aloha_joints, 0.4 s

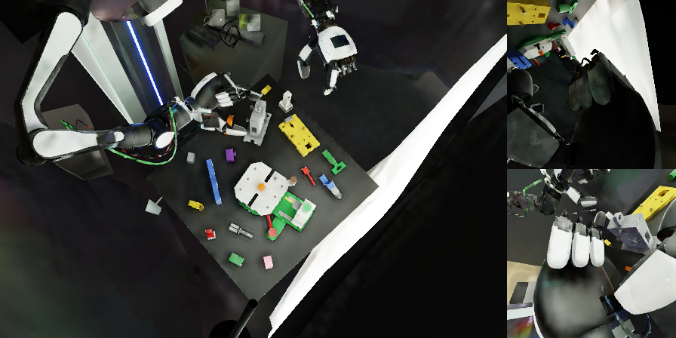R joints -42 -68 44 -41 39 -148, 358 42 170, 77 40 -50, 44 -90 -3, 79, tips 32 128 71, 37 22 79, 22 74 5, 36 74 -9, 47 74 -25. L joints 72 -33 52 -17 -64 31, 416 241 146, 9 -88 -46, 98 -1 22, 62, tips 43 -115 77, 41 -27 81, 28 -73 16, 41 -70 3, 56 -67 -11. Camera 691 -271 1244, -19 19 -96, 70 71 0
[1.263, -0.580, 0.911, -0.290, -1.117, 0.543, 0.65, 0.043, -0.115, 0.077, 0.041, -0.027, 0.081, 0.028, -0.073, 0.016, 0.041, -0.070, 0.003, 0.056, -0.067, -0.011, -0.730, -1.179, 0.776, -0.709, 0.684, -2.583, 0.84, 0.032, 0.128, 0.071, 0.037, 0.022, 0.079, 0.022, 0.074, 0.005, 0.036, 0.074, -0.009, 0.047, 0.074, -0.025]

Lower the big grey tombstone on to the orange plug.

[1.263, -0.580, 0.911, -0.290, -1.117, 0.543, 0.62, 0.043, -0.116, 0.077, 0.041, -0.026, 0.081, 0.028, -0.073, 0.016, 0.041, -0.070, 0.003, 0.056, -0.067, -0.011, -0.812, -1.353, 0.874, -0.619, 0.668, -2.757, 0.90, 0.032, 0.127, 0.071, 0.037, 0.023, 0.079, 0.022, 0.074, 0.005, 0.036, 0.074, -0.009, 0.047, 0.074, -0.025]
